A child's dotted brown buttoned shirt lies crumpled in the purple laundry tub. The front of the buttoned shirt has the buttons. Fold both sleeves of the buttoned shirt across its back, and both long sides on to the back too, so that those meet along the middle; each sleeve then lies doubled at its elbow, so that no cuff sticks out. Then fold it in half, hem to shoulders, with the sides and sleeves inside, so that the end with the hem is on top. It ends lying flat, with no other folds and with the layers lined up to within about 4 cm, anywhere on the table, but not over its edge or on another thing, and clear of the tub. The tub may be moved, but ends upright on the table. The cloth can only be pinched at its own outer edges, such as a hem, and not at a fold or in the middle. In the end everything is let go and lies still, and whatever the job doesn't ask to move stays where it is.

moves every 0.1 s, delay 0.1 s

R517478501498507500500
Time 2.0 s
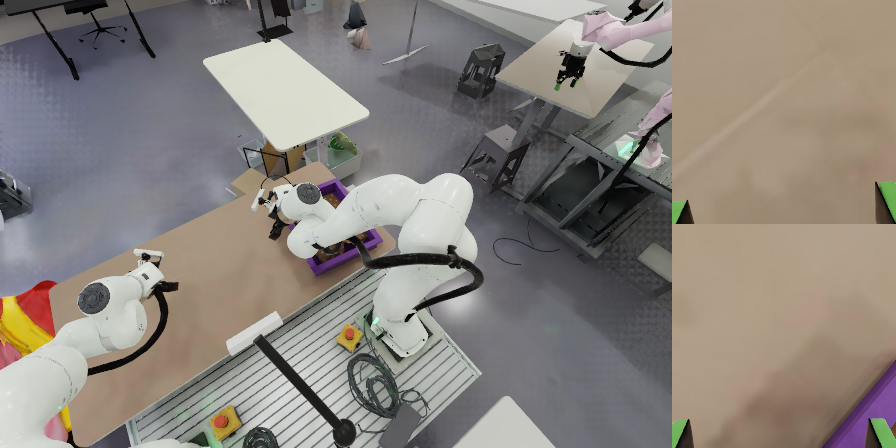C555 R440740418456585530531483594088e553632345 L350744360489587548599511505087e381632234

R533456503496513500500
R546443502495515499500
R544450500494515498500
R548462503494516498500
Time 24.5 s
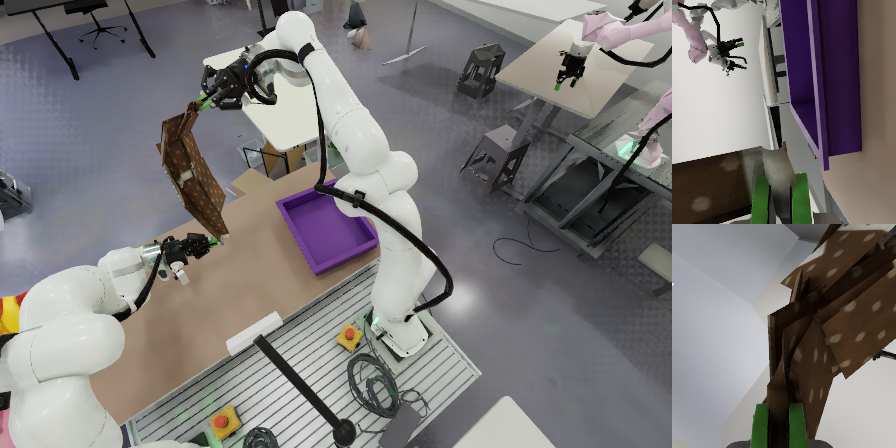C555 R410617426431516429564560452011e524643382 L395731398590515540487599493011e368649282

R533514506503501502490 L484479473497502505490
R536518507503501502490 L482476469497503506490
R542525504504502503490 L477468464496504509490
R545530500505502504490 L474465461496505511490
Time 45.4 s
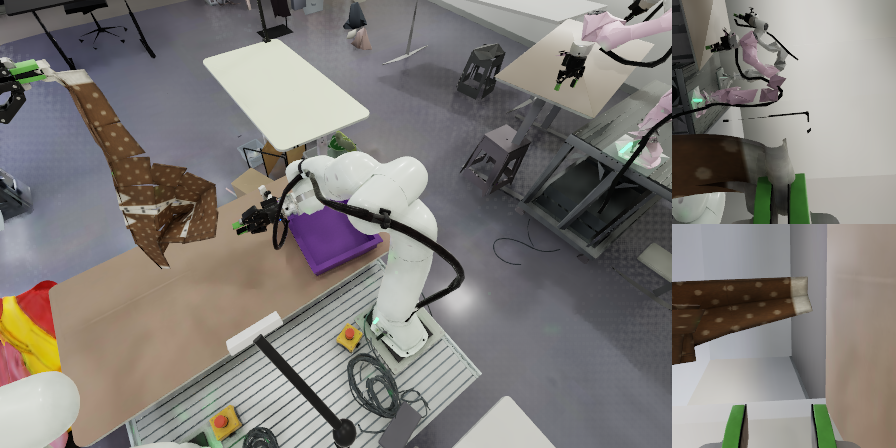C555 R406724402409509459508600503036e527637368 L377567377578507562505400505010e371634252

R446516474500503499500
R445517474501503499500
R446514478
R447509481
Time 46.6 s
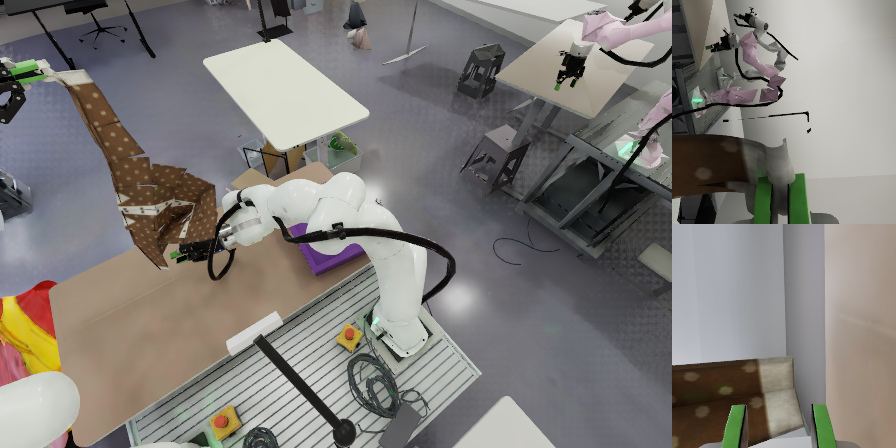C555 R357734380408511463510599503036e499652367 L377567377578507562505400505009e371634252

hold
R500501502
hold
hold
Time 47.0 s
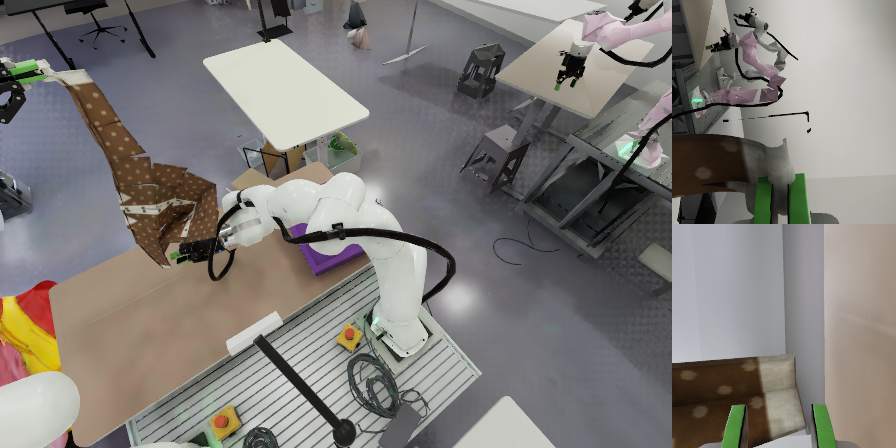C555 R357735380408511463510599504036e499652366 L377567377578507562505400505009e371634252

hold
hold
hold
hold
hold
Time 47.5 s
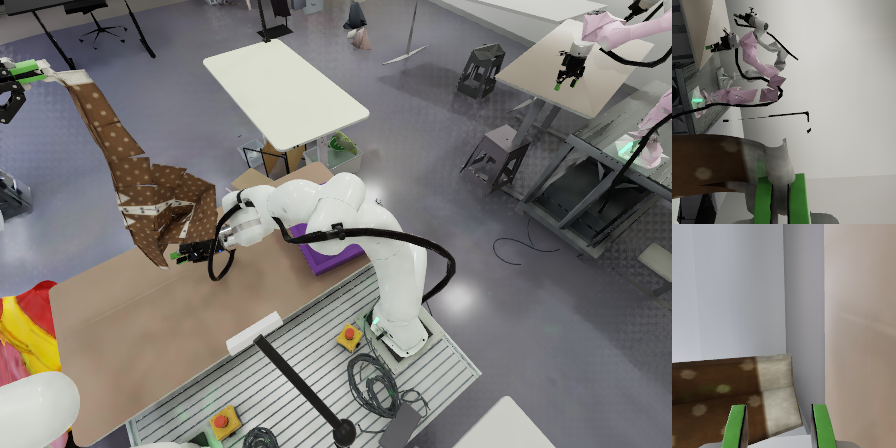C555 R357735380408511463510599504036e499652366 L377567377578507562505400505009e371634252

hold
hold
hold
hold
hold
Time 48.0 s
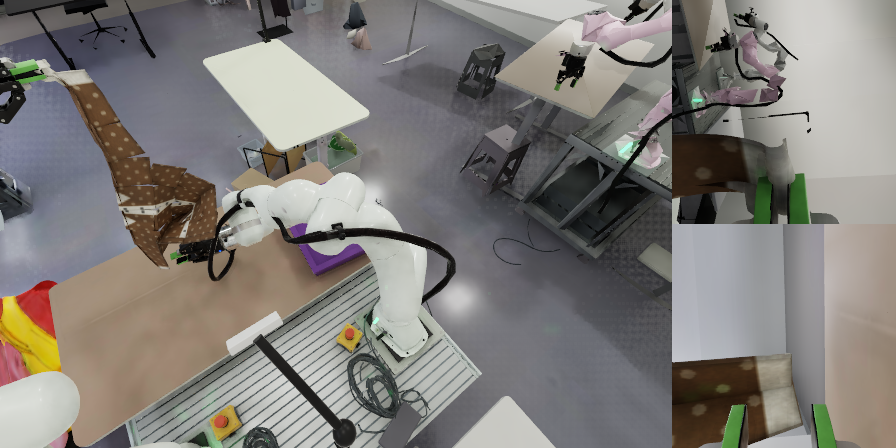C555 R357735380408511463510599504036e499652366 L377567377578507562505400505009e371634252

hold
hold
hold
hold
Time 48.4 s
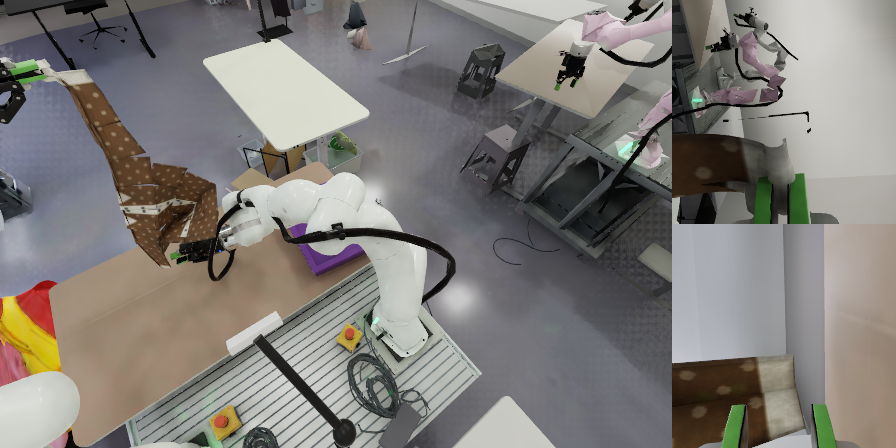C555 R357735380408511463510599504036e499652366 L377567377578507562505400505009e371634252

hold
hold
hold
hold
hold
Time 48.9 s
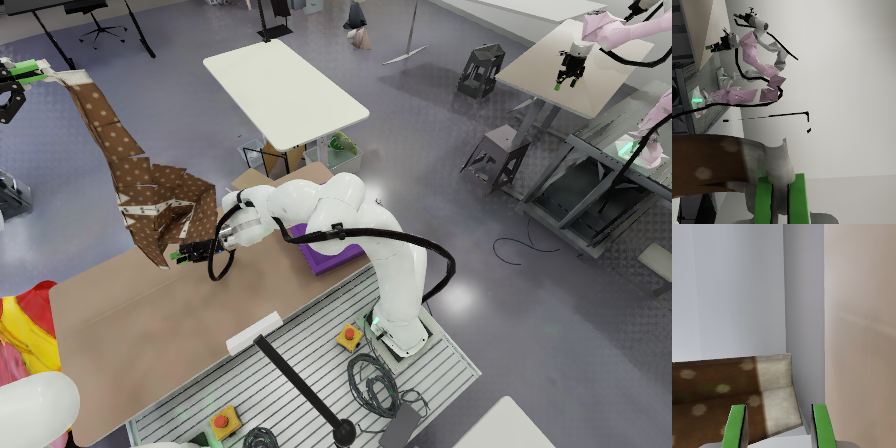C555 R357735380408511463510599504036e499652366 L377567377578507562505400505009e371634252

hold
hold
hold
hold
hold
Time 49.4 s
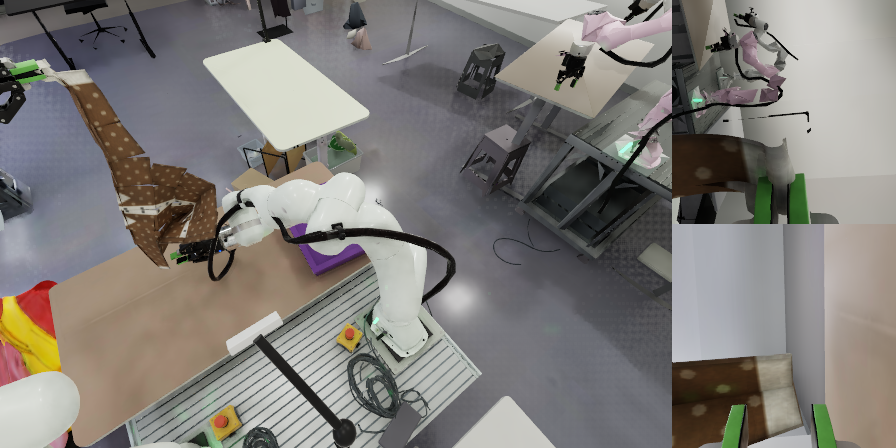C555 R357735380408511463510599504036e499652366 L377567377578507562505400505009e371634252

hold
hold
hold
hold
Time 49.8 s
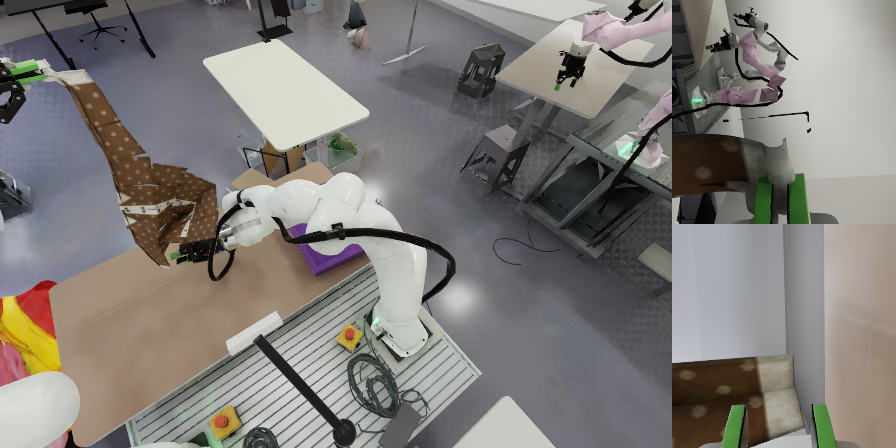C555 R357735380408511463510599504036e498652366 L377567377578507562505400505009e371634252

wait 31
R486502494500502500500
R471504489499505499500
R466506487500504499500
R472504490500503500500
R481501498
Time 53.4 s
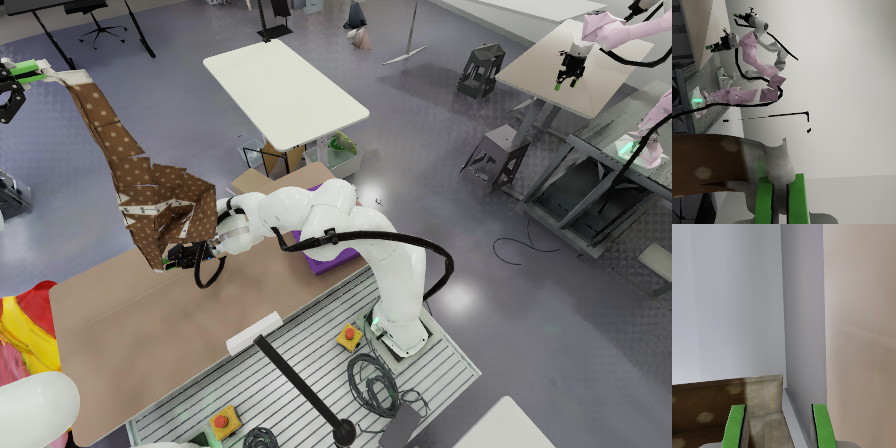C555 R347736375406511467511599502036e493656365 L377567377578507562505400505009e371634252

R484502496
R490502497
R496501500
R500500502500500500465
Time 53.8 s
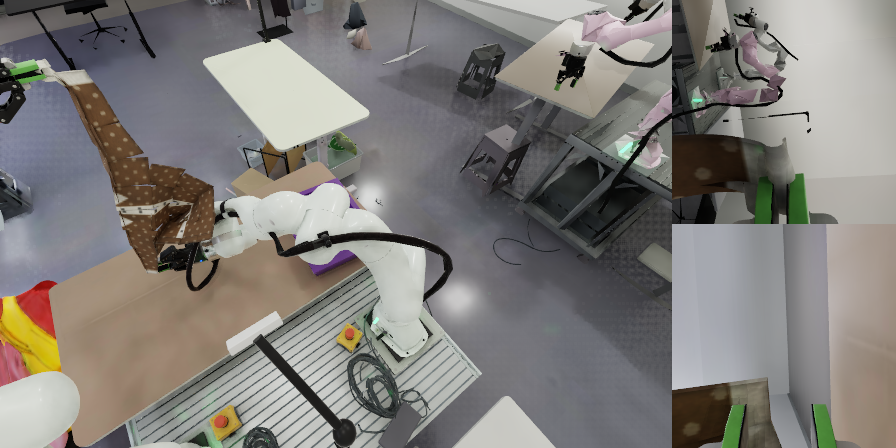C555 R342737374406511468511599502036e490659364 L377567377578507562505400505009e371634252

R500499500500500500465
R500499500500499500469
R500499500500500500478
R500500500500500500487
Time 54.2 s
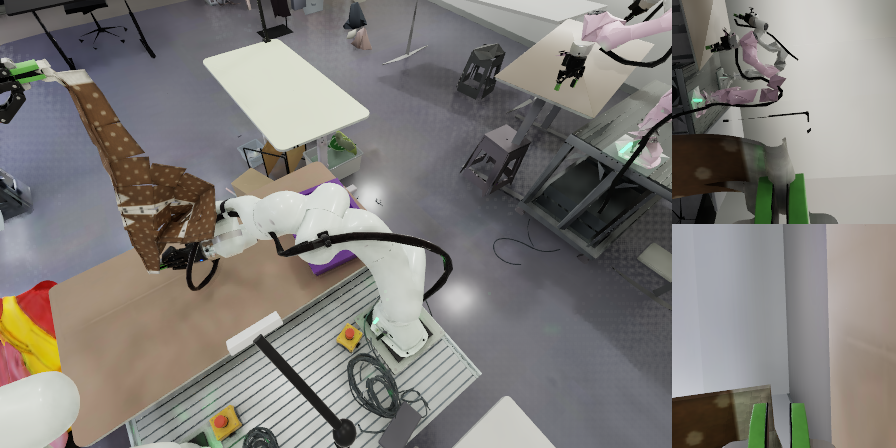C555 R342737374406511468511599502009e490659364 L377567377578507562505400505008e371634252

hold
hold
hold
hold
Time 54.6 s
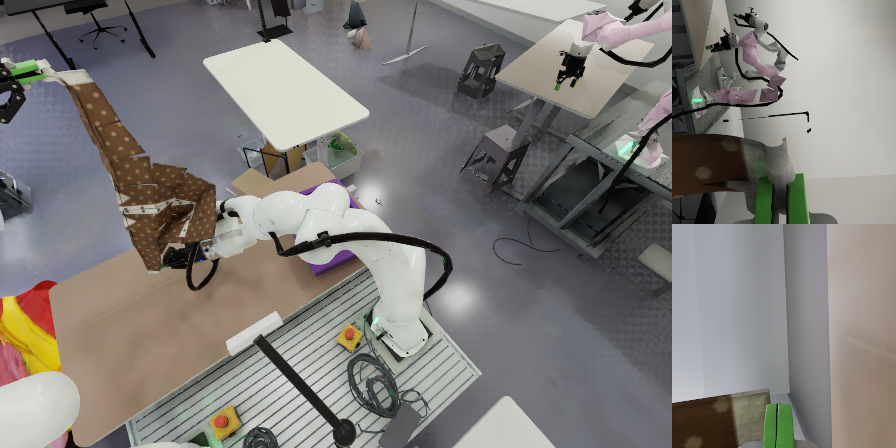C555 R342737374406511468510599502000e490659364 L377567377578507562505400505008e371634252

hold
hold
hold
hold
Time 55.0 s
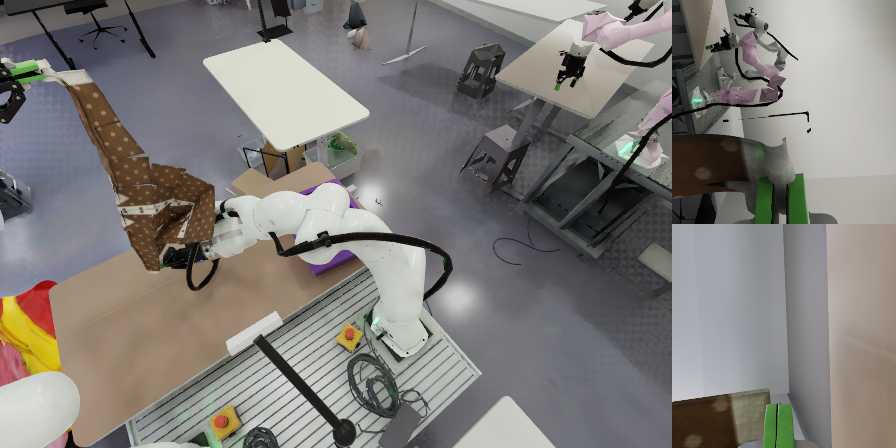C555 R342737374406511468510599502000e490659364 L377567377578507562505400505008e371634252

hold
hold
hold
hold
hold
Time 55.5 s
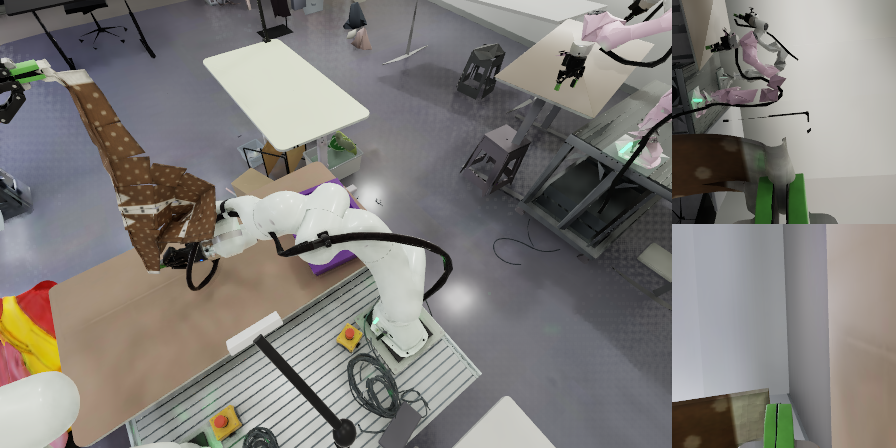C555 R342737374406511468510599502000e490659364 L377567377578507562505400505008e371634252

hold
hold
hold
hold
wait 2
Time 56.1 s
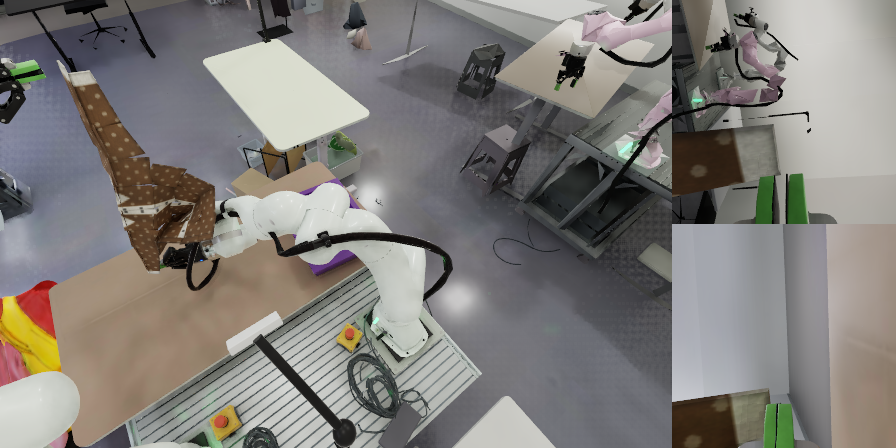C555 R342737374406511468510599502000e490659364 L377567377578507562505400505004e371634252

hold
hold
hold
hold
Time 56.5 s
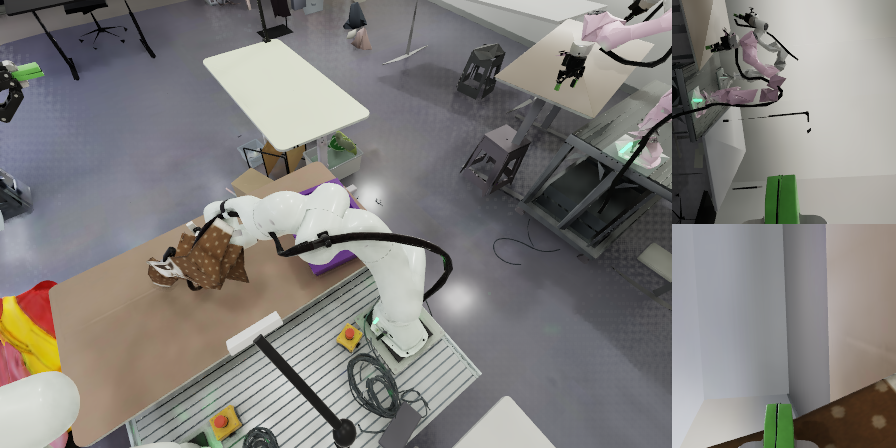C555 R342737374406511468511599502000e490659364 L377567377578507562505400505000e371634252

hold
hold
hold
hold
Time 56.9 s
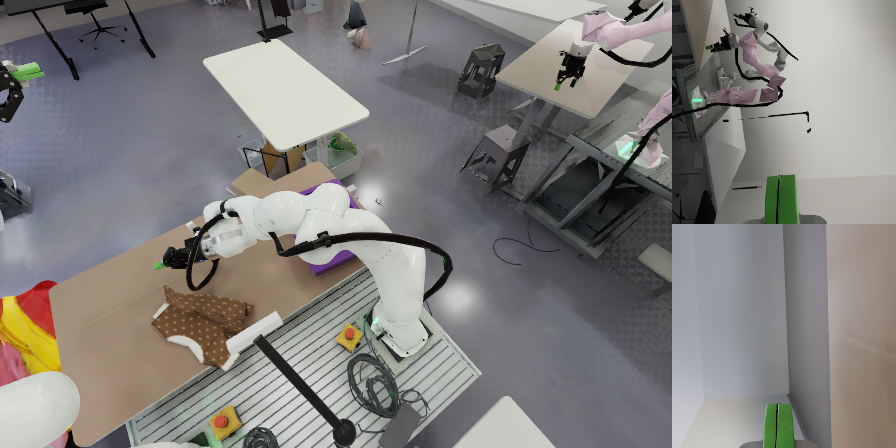C555 R342737374406511468510599502000e490659364 L377567377578507562505400505000e371634252

hold
hold
hold
hold
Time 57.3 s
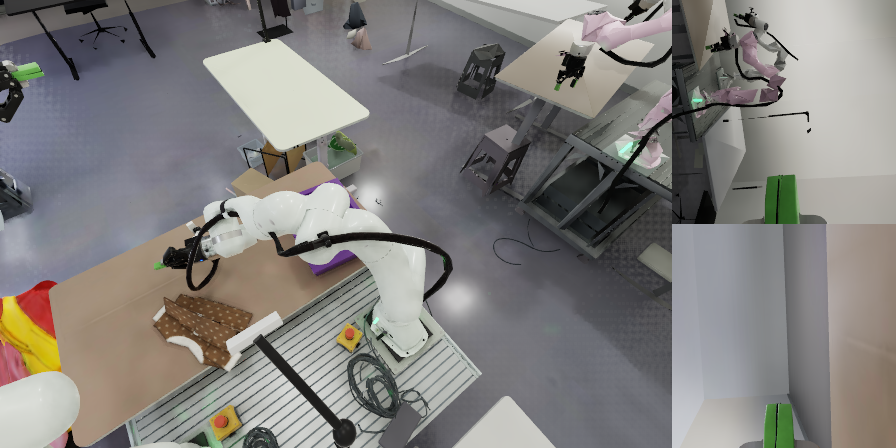C555 R342737374406511468510599502000e490659364 L377567377578507562505400505000e371634252

hold
hold
hold
hold
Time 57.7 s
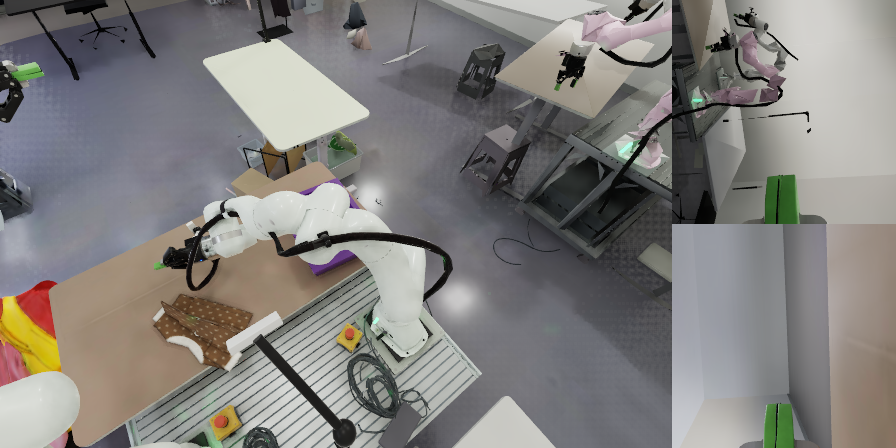C555 R342737374406511468510599502000e490659364 L377567377578507562505400505000e371634252

hold
hold
hold
hold
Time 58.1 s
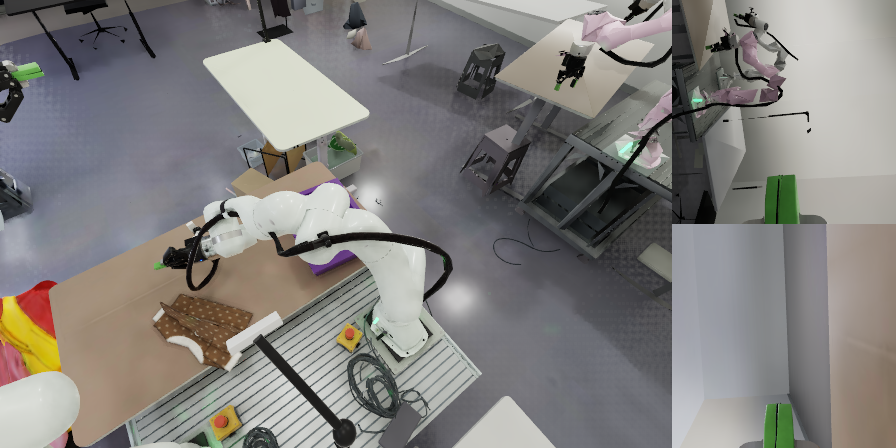C555 R341737374406511468510599502000e490659364 L377567377578507562505400505000e371634252

hold
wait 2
R521498503499504489514 L491530491500505509514
R542496507499508478508 L482561481500509519505
R555488505500509474512 L474577475499511522508
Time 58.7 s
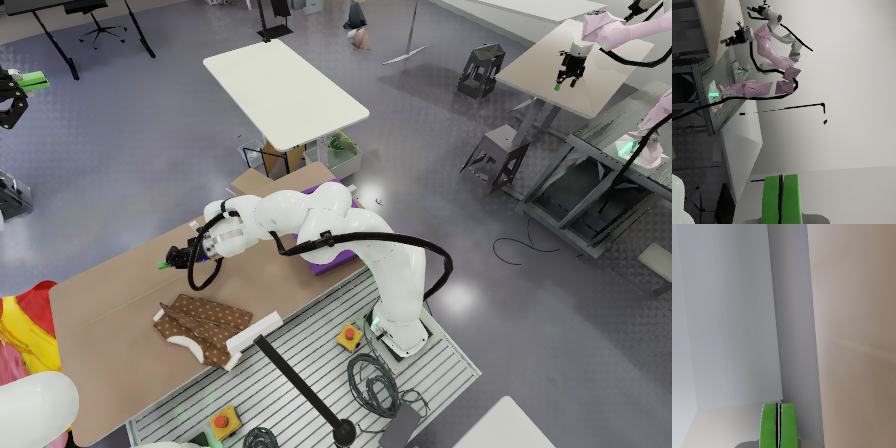C555 R347738376406520472521598500008e494656363 L375575375580515558515401504007e371634251

R551490503499508475500 L479570475500511521500
R549501505498508475515 L482570478500511520510
R545499506498507477509 L479572478500511520506
R529495502499504486508 L489541485500506512505
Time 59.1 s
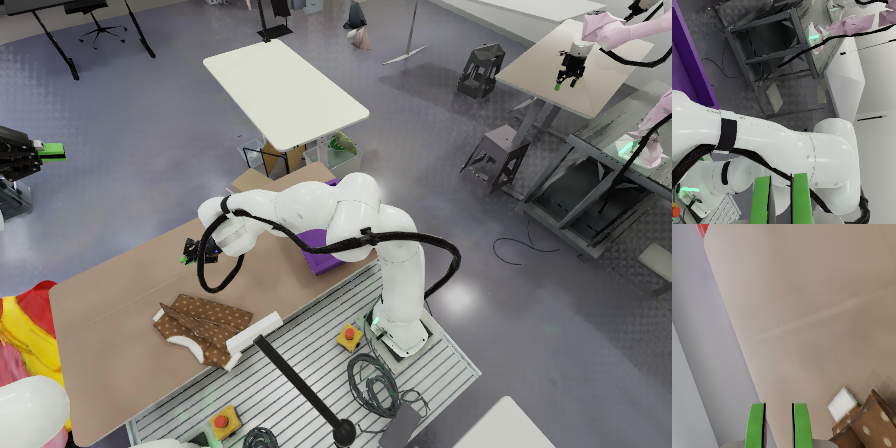C555 R368735379417553483554584492020e510642357 L364607365580540545546411499014e369634248

R525499499499503487509 L489539485499506512506
R520503502500504488508 L494526491500504509506
R526497500500504486508 L486546486499506512500
R524494498500504489500 L493527490501504509500
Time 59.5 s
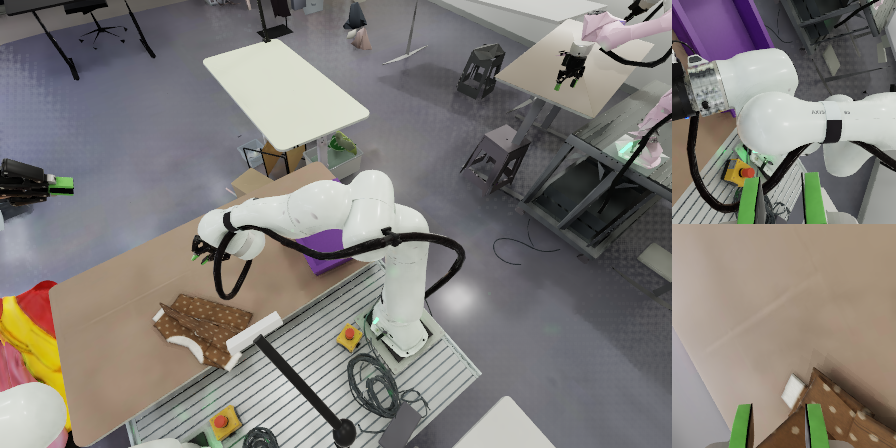C555 R379735379428568486569571488031e518638355 L359623360575554538560420495022e370633245

R526499499500504487500 L489545485499506513505
R522500497500505488500 L494528492501505509505
R525498494500505485500 L488546488499506513500
R522498496500504488500 L493527492501504508500
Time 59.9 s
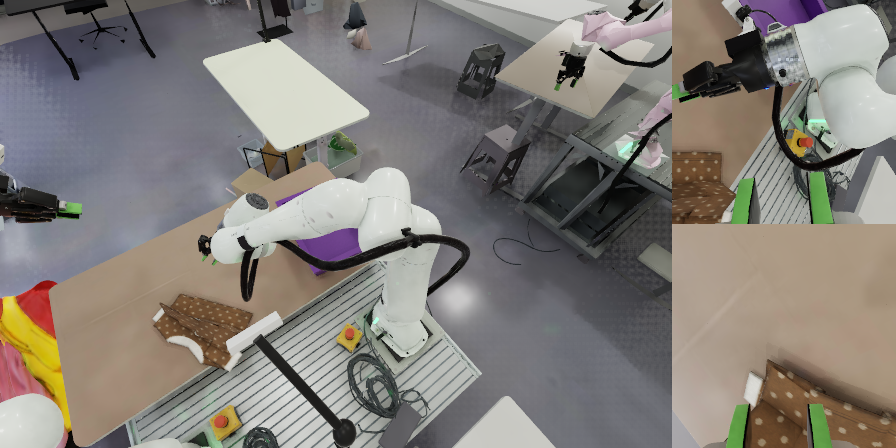C555 R389734378440580490580557482032e526635354 L355639355568566532572431490027e371633241

R528498495499506484500 L491545488500506513506
R519500496499505488500 L495529494501505509506
R525499493501505484500 L492547490499506513500
R532501486499507480500 L489560489500508516500
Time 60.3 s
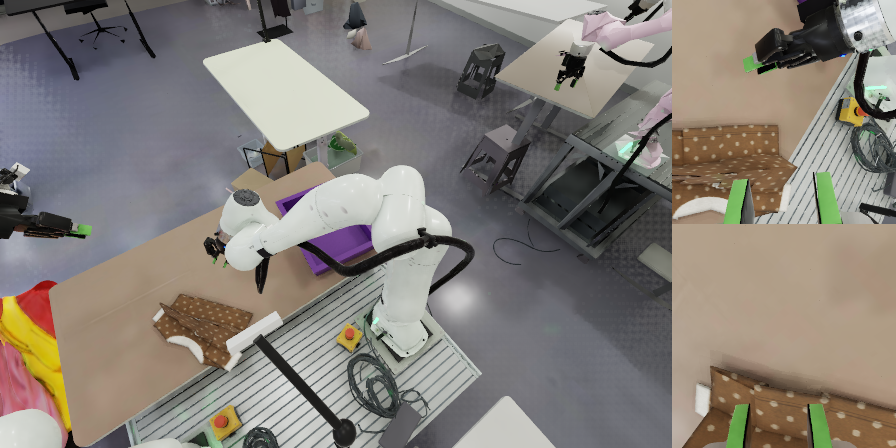C555 R399735375458590492588539475032e533633353 L351654352559576527581443483034e373632236

R539499482500509475500 L488579485500509520500
R537497479500509476500 L492577490501509518500
R536500480499509475500 L492575491500509518500
R535501480499509476500 L493576494500509518500
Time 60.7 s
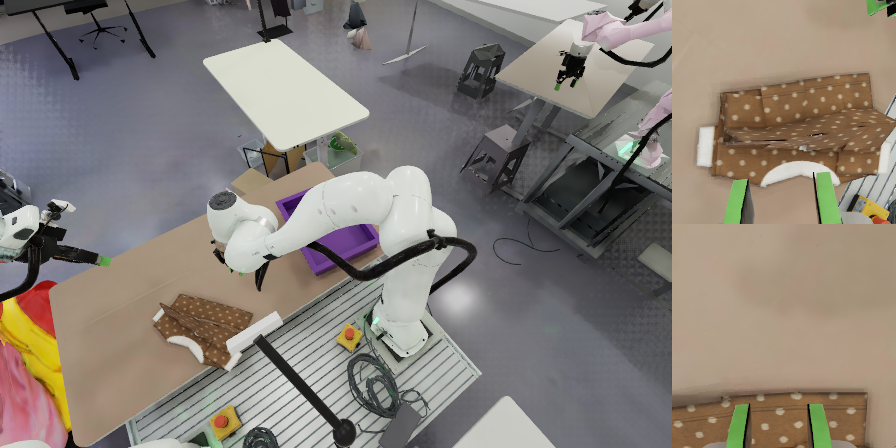C555 R417736367491599493592506462032e535633352 L345684347540590520590467471034e377632229

R534500480499508476500 L495577496501508519500
R518500488500504487500 L497576495501508518500
R500498497 L497577495500508518500
R497500502 L496574497500509518500
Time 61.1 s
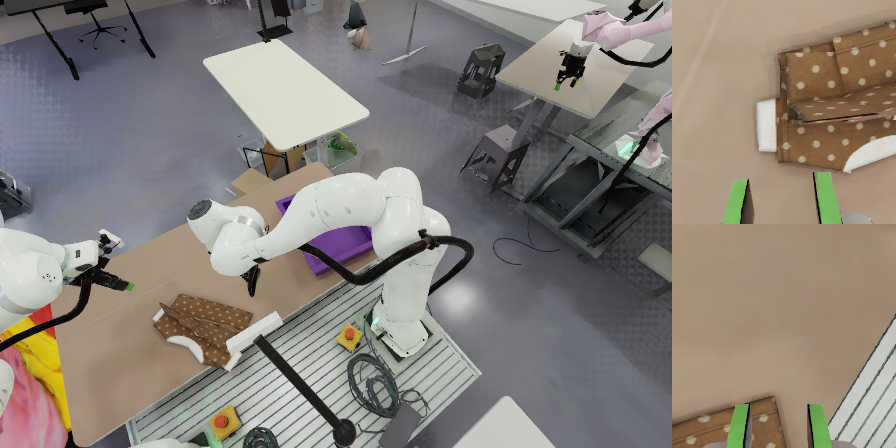C555 R428736360517598492587481454032e532633352 L343717345517597516591491459034e380632226

L496572499501509518500
L497562499501504510500
R498499500 L497555499500500503500
L497527501
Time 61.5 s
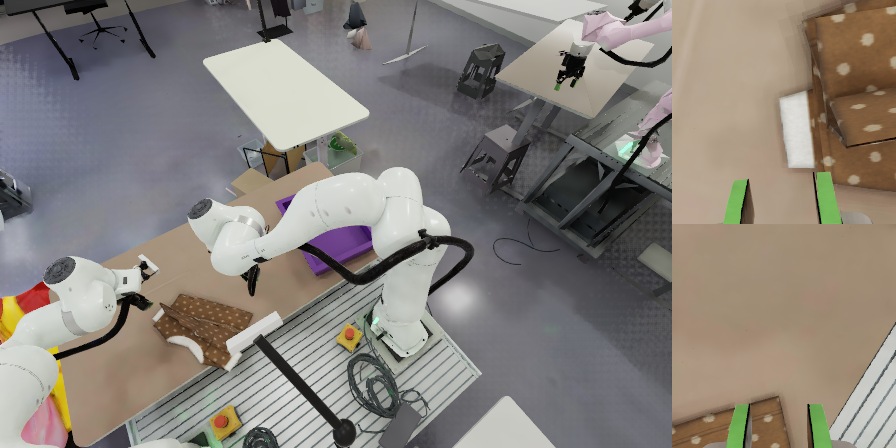C555 R428736361516598492587482454032e532633352 L342746344499599516587508451034e380632231

L499507501
L501495499
L502498498
L501502499
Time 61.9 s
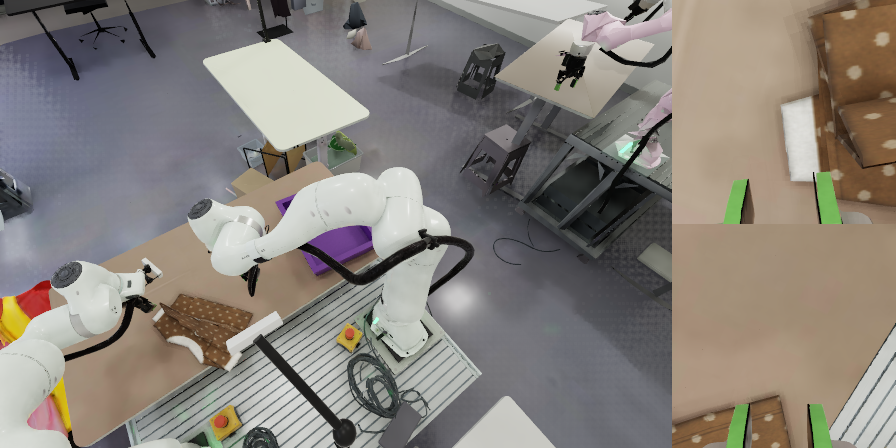C555 R427736360516598492587482454032e532633352 L341750345499599516587508451034e379632235

hold
hold
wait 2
R489503500504487503500 L499504499499500500500
R479505500509473507500 L498509498497500501500
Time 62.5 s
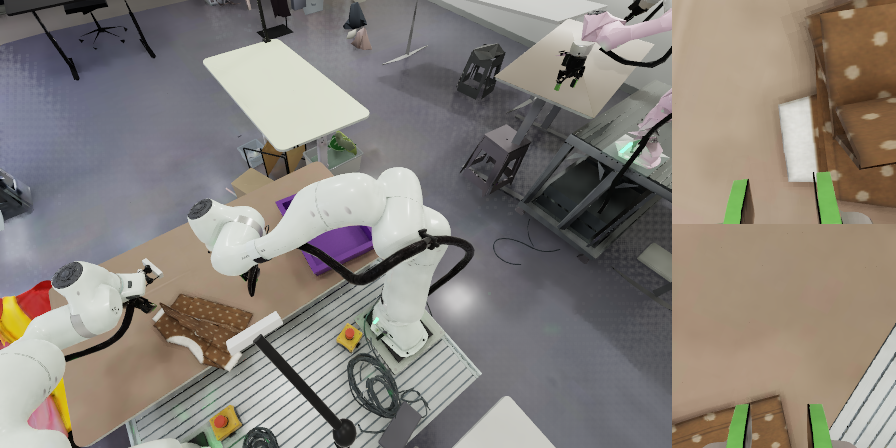C555 R427736361515599494589483458032e531633352 L342750345499599515587508451034e379632235

R473508497511470508500 L496512498496499501500
R475509499510471508500 L496510499496499501500
R475508501510471508500 L496509498497499501495
R476508500510470508500 L496509497497499501495
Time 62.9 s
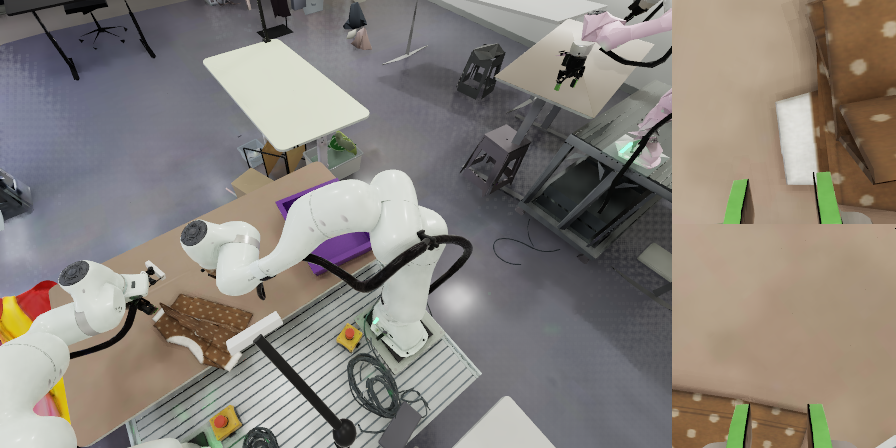C555 R416738360502599513600498500032e529634350 L341755344499599511587506451033e378632239

R476508498510470508500 L496509498497499501494
R475508500509471509500 L497509499496499501500
R475508500510471509500 L497509500497500501500
R475508499510470508500 L497509499498500501500
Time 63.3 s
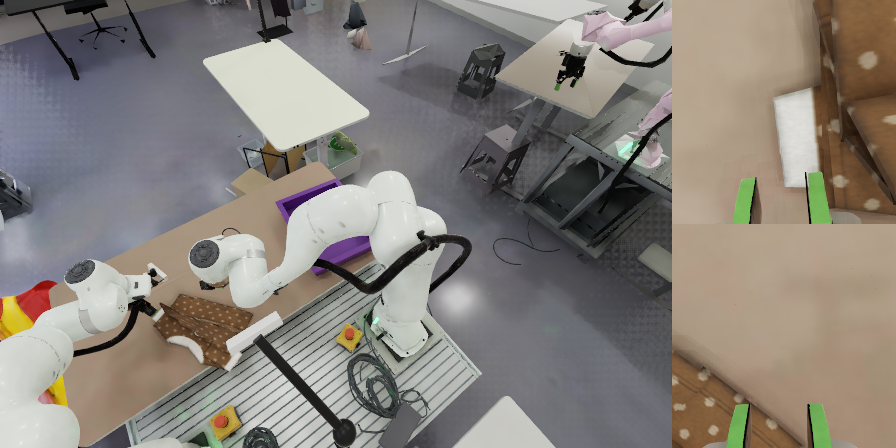C555 R405741359481595524589507545032e528634350 L340759343498600506588505452026e377632243

R475508499510470508500 L497508499
R475508499509471509500 L498508499
R477509499509471509500 L499507500
R478509499510470508500 L499507499
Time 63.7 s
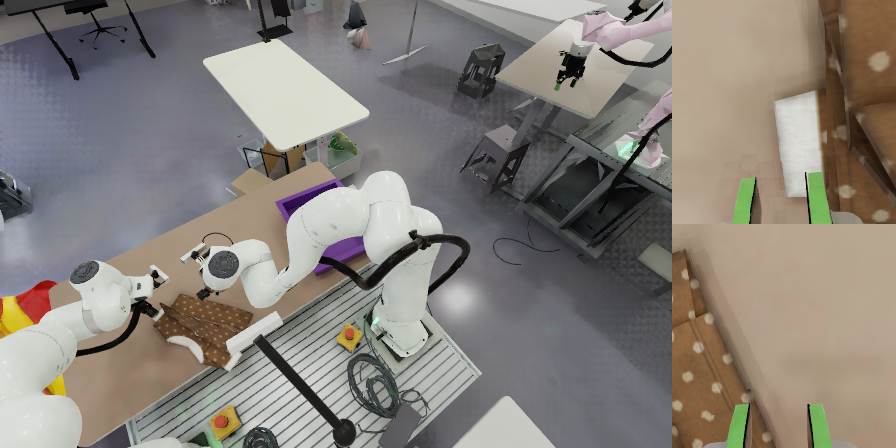C555 R394743358458587524558506581032e525635351 L339762343497600505588505452026e376633246

R476512498508476507500 L499504500
R475516496505483505500
R475524492503492503500
R476528491
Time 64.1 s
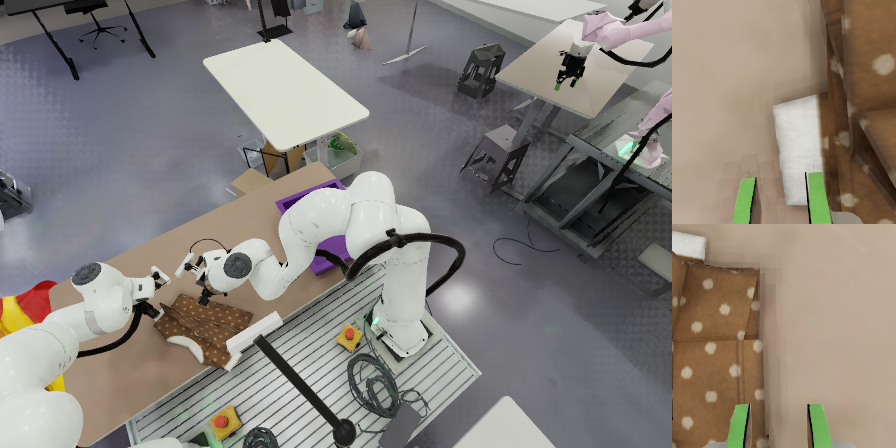C555 R385749356444581516529501596032e517639353 L339764343497600505588505452026e376633247

R486518493
R494504499
R501496503
R502500501
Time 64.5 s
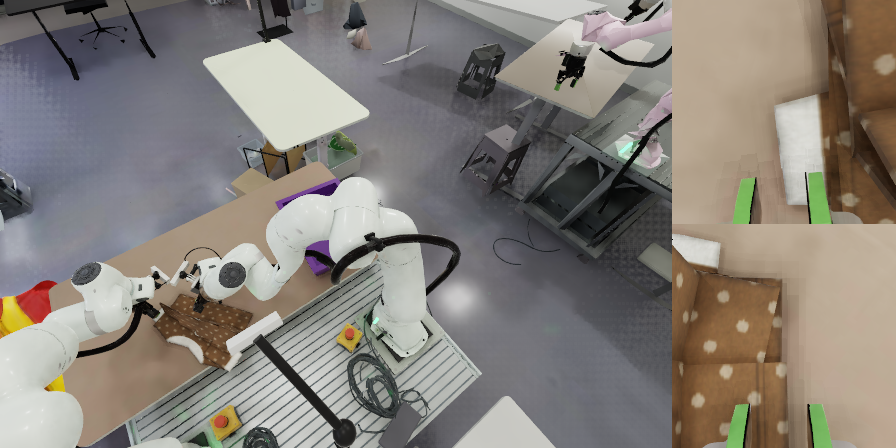C555 R380755353443580517528500596032e509643353 L339764343497600505588505452026e376633247

R501502501
hold
hold
hold
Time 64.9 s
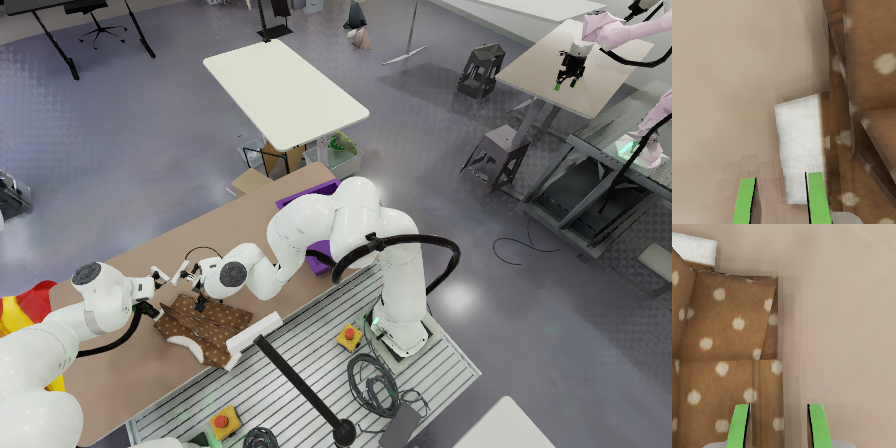C555 R380755354443580517528500596032e509642353 L339764343497600505588505452026e376633247

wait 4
L500503500
L500506500
L500507500
L500507500
L500506500
L500506500
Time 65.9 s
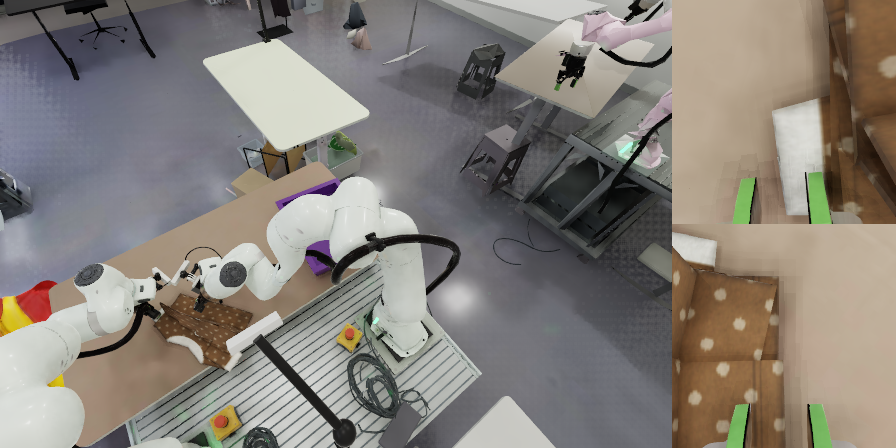C555 R380755354443580517528500596032e509642353 L339766343497600505588505452026e375633248

L500507500
L500500500
hold
hold
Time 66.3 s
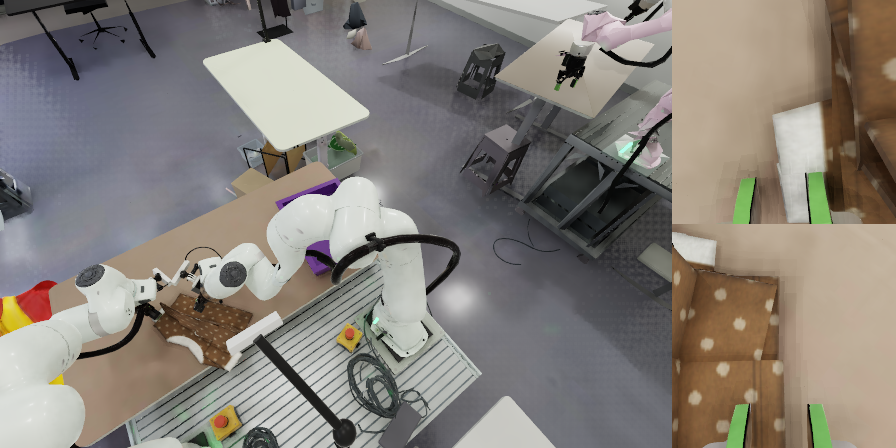C555 R380755354443580517528500596032e509642353 L339767343497600505588505452026e375633249

hold
L500499500
hold
L500499499500500500474
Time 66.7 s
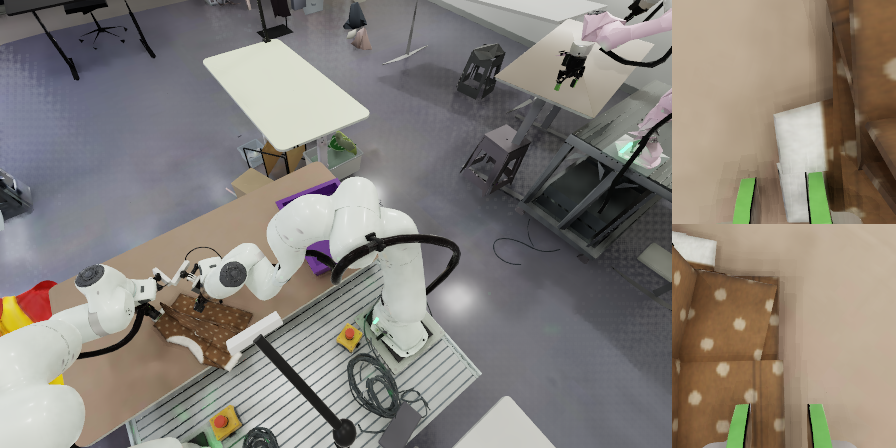C555 R380755354443580517528500596032e509642353 L339767343497600505588505452026e375633249

L501499500500500500474
L501499500500500500477
L500499500500500500488
L500499500500500500488
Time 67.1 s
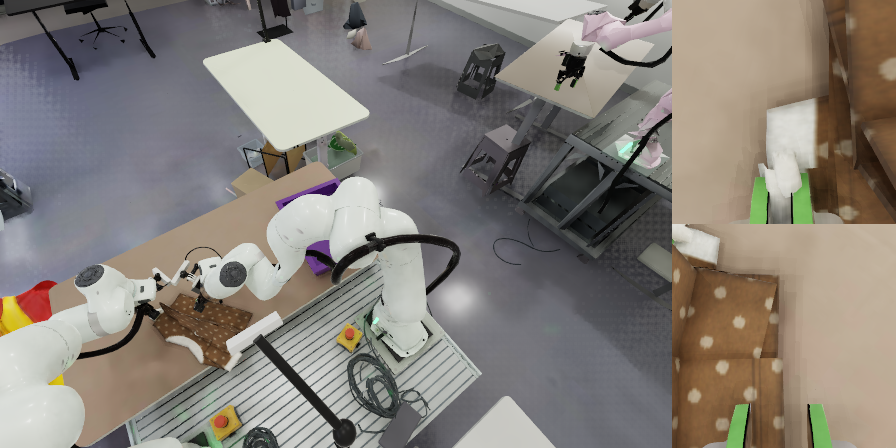C555 R380755354443580517528500596032e509642353 L339767343497600505588505452012e375633249

L500500500500500500488
hold
hold
hold
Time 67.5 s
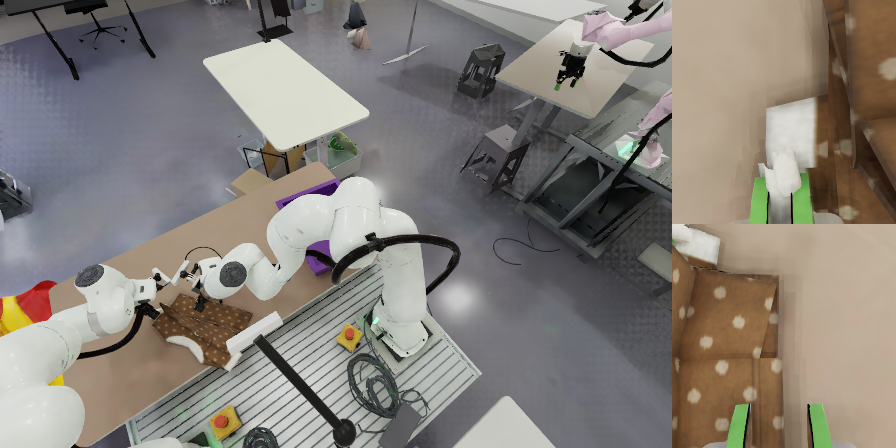C555 R380755354443580517528500596032e509642353 L339767343497600505588505452012e375633249

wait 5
R499503499501500498500
R499506499502500496500
R498507498502500495500
R499504499
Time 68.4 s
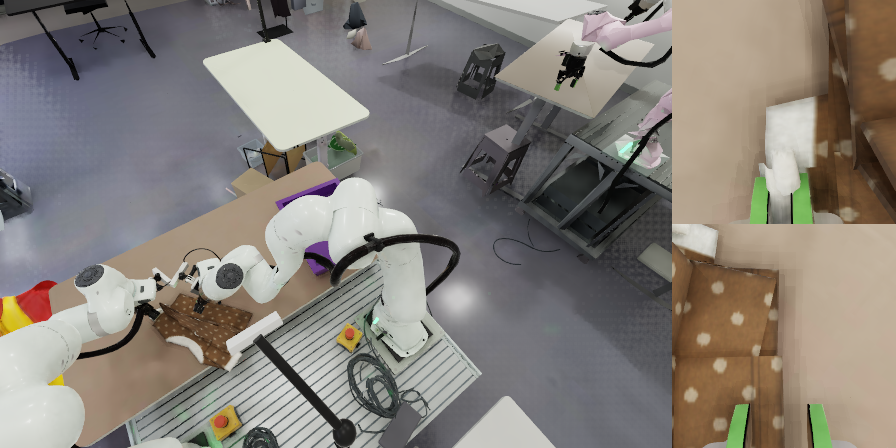C555 R380757353446582518528497596032e508643353 L339767343497600505588505452012e375633249

R499504500501500498500
R500506500502500497500
R498507499502500496500
R498504499
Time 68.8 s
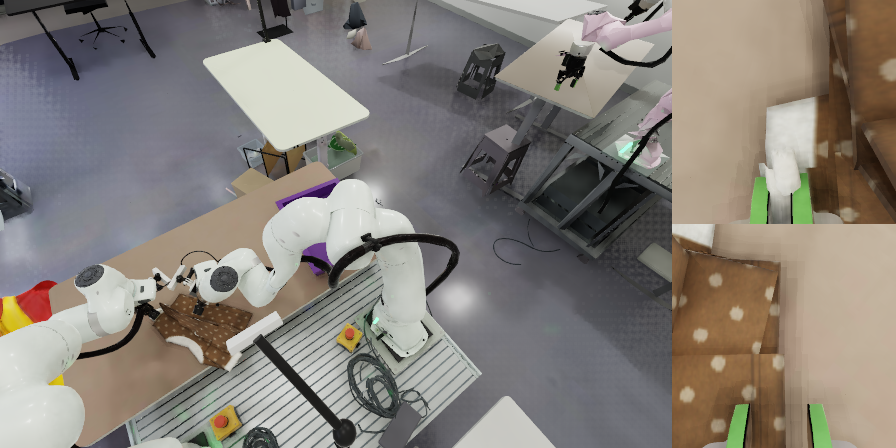C555 R379759353449584520528494596032e506644353 L339767343497600505588505452012e375633249

R500504500
R501505501
R501506500
R500506500
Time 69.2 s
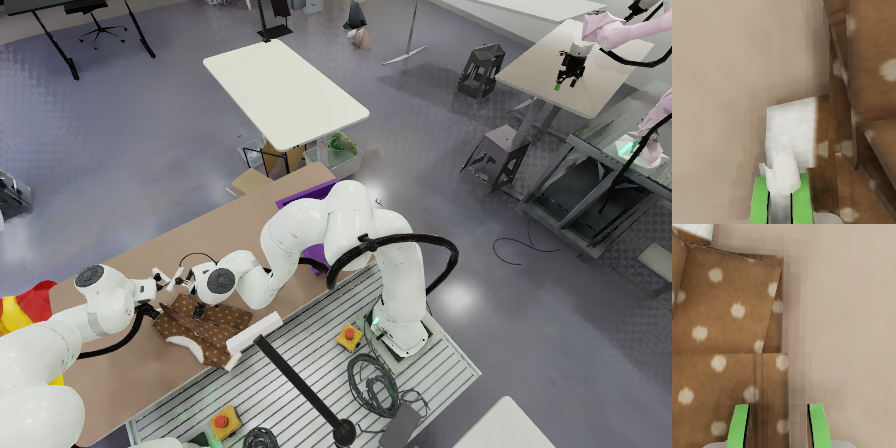C555 R379761353451585520528493596032e505645353 L339767343497600505588505452012e375633249

R500506500
R499505500
R499506500
R500506500
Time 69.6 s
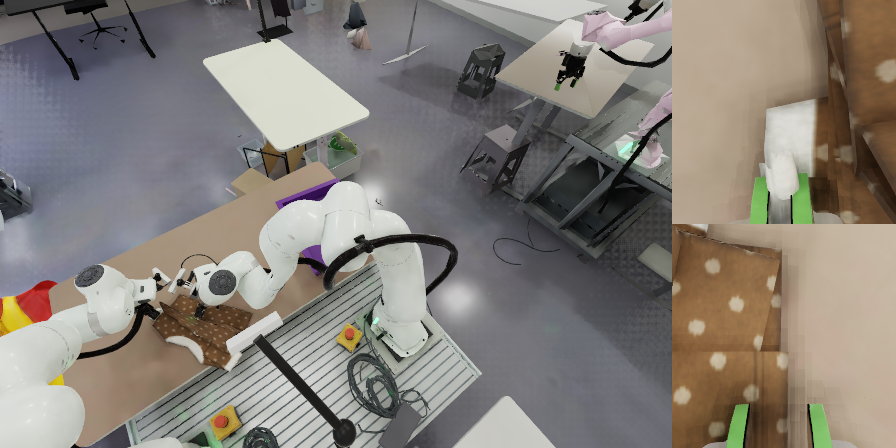C555 R379764353451585520528494596032e504646353 L339767343497600505588505452012e375633249

R500506500
R500506500
R501508500
R500500500
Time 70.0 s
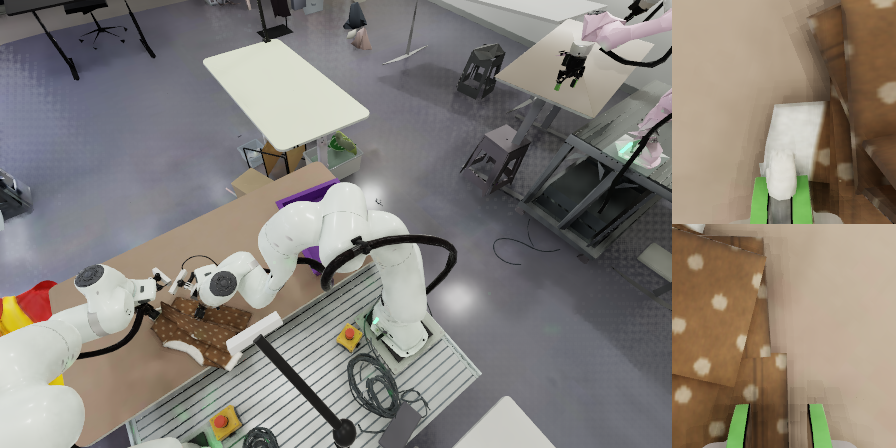C555 R379765353450584520528494596032e502647353 L339767343497600505588505452012e375633249

R500500500
hold
hold
R501500500
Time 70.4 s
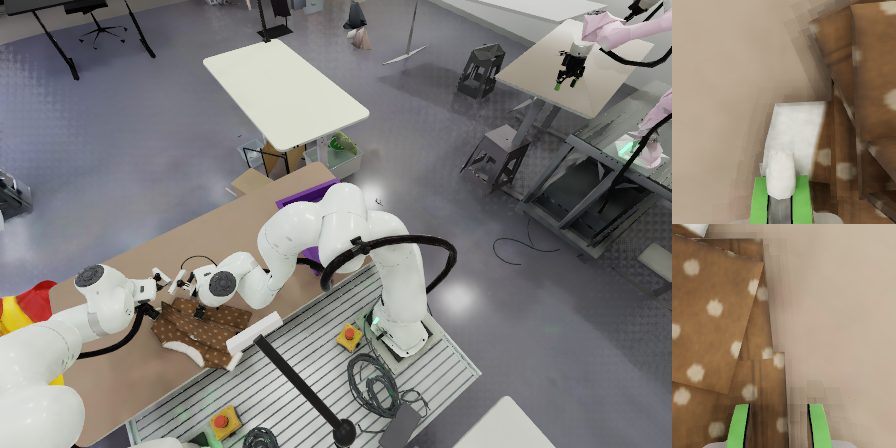C555 R378765353450584520527494596032e502647353 L339767343497600505588505452012e375633249

R501498500
R501498500500500500469
R501499500500500501469
R501499500500500501473
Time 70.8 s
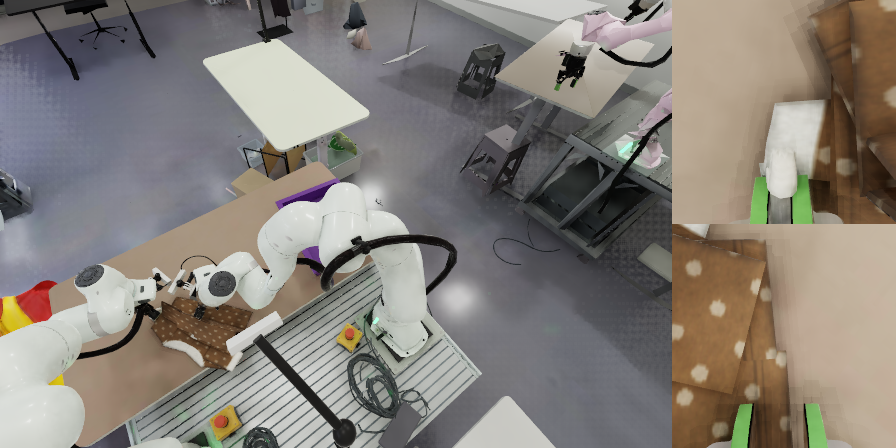C555 R378765353450584520528494596024e502647353 L339767343497600505588505452012e375633249

R501499500500500500481
R500498500500500500489
R500499500500500500489
R501500500500500500489
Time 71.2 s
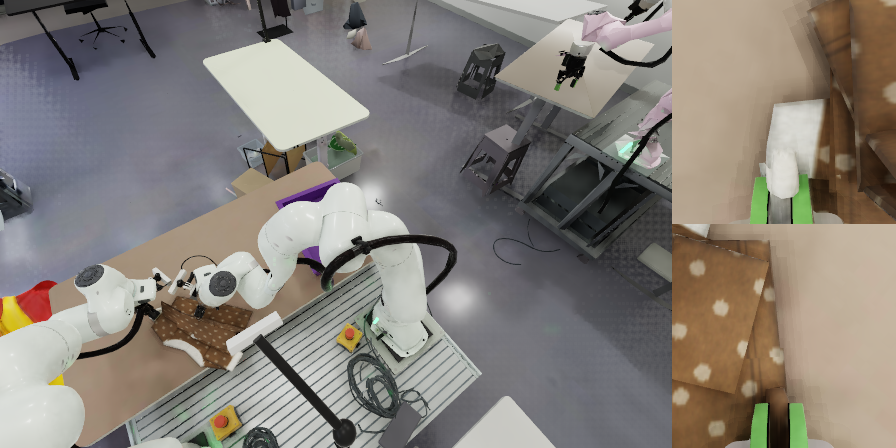C555 R378765353450584520528494596012e503647353 L339767343497600505588505452012e375633249

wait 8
R501500503
R502500506
R502499507
R502499506
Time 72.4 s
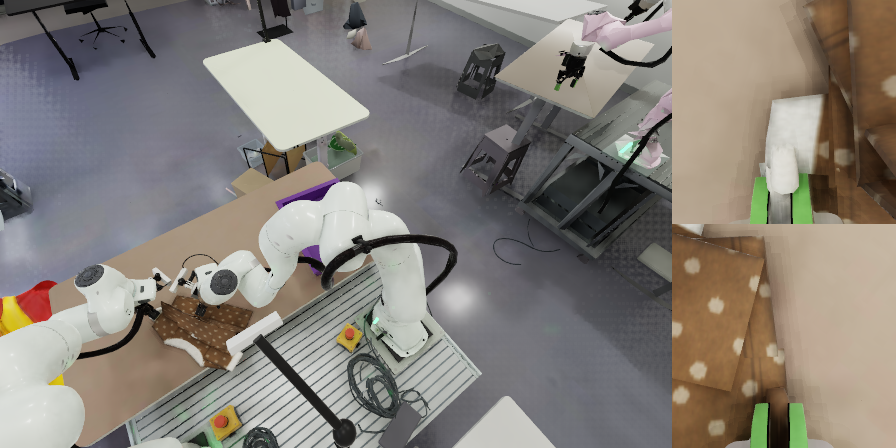C555 R379765354450584520528494596012e503646353 L339767343497600505588505452012e375633249

R502500506
R502500506
R502500507
R502499507
